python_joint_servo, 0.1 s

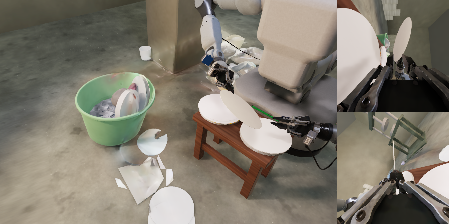R joints -94 18 3 125 95 14 -29, 301 -69 142, 58 81 -3, 42 -33 -85, 2. L joints 109 -30 -25 -112 -110 25 42, 281 125 100, 49 -87 1, 0 1 100, 24. Camera 1022 328 698, -51 -56 -65, -74 67 0
right.servo_j([-1.640, 0.310, 0.060, 2.188, 1.655, 0.241, -0.498])
right.gripper.move(0.002)
left.servo_j([1.898, -0.521, -0.444, -1.950, -1.923, 0.441, 0.729])
left.gripper.move(0.024)

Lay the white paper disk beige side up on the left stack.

right.servo_j([-1.604, 0.396, 0.016, 2.076, 1.941, -0.033, -0.611])
right.gripper.move(0.000)
